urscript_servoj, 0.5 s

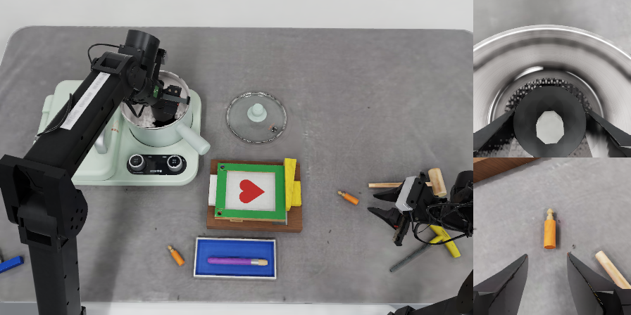R joints -30 92 47 -42 -51 -88, 287 -320 49, 35 63 -69, 87 -50 -1, 33. L joints -15 123 113 -53 1 -1, 509 174 112, 40 -10 -91, -24 -97 1, 52. Camera 8 12 849, 44 -2 -90, 1 -100 3
servoj([-0.5305, 1.6061, 0.8290, -0.7293, -0.8942, -1.5378]) # right
rq_move(158) # right
servoj([-0.2616, 2.1514, 1.9676, -0.9268, 0.0124, -0.0136]) # left
rq_move(101) # left

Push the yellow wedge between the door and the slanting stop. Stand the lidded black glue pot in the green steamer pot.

servoj([-0.5303, 1.6031, 0.8290, -0.7248, -0.8942, -1.5378]) # right
rq_move(135) # right
servoj([-0.2616, 2.1518, 1.9670, -0.9268, 0.0119, -0.0123]) # left
rq_move(65) # left
